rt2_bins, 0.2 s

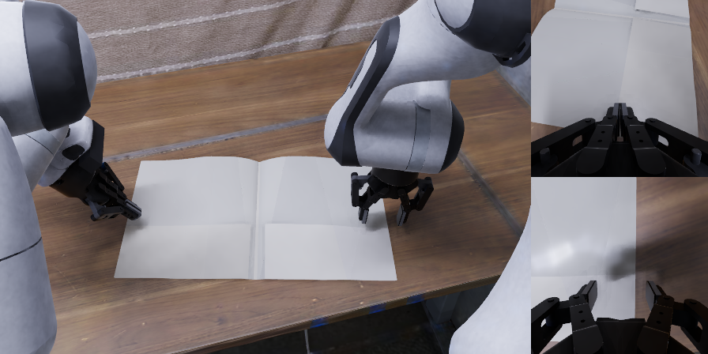R 437 -291 42, 1 6 -100, -30 -95 -6, 55. L 565 133 51, -9 -61 -79, -99 14 1, 1. Camera -217 112 855, 69 -20 -70, -28 -96 0

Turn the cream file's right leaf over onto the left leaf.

0 128 128 128 128 128 128 90 128 128 128 128 128 129 254
